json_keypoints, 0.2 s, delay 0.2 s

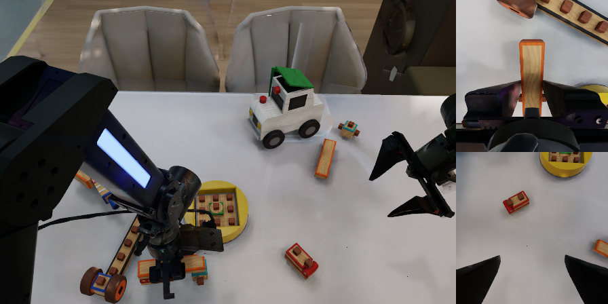R 313 -294 175, -1 50 -87, 100 3 0, 77. L 270 110 63, 0 2 -100, 100 3 0, 31. Camera 5 27 702, 64 -7 -76, -11 -99 0
{"right": {"points": [314.2, -354.1, 279.1, 264.6, -295.5, 175.0, 361.4, -293.0, 175.3]}, "left": {"points": [270.8, 107.0, 182.5, 296.1, 110.2, 62.4, 244.8, 108.9, 62.6]}}

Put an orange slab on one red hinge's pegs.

{"right": {"points": [314.1, -354.0, 279.3, 264.1, -295.3, 175.1, 362.2, -292.9, 175.5]}, "left": {"points": [271.4, 106.4, 182.5, 280.5, 107.9, 62.4, 260.5, 107.4, 62.6]}}
